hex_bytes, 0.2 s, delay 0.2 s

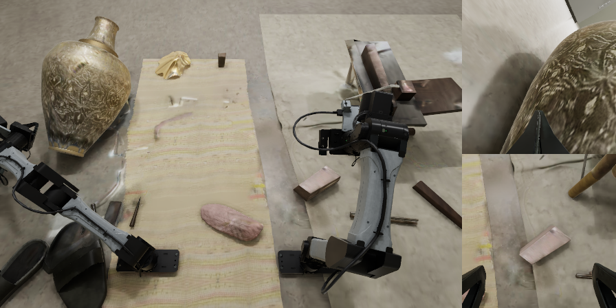R 305 642 408, 1 88 47, 100 0 -3, 98. L -746 810 603, 3 36 93, 53 -79 29, 0. Camera 950, 0 86 51, 100 0 0

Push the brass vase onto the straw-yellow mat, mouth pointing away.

8008008008008008000007F67F28018047F97F5FFF
